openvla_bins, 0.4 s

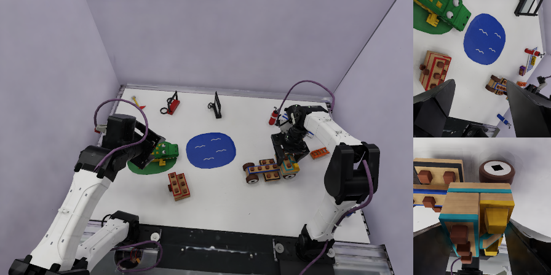R 323 91 896, -3 56 83, 99 -12 12, 63. L -171 33 743, 15 -16 98, 55 -81 -22, 73. Camera 882, 3 -56 -83

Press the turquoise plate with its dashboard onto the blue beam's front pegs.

128 128 128 128 128 128 62 128 128 128 128 128 128 207
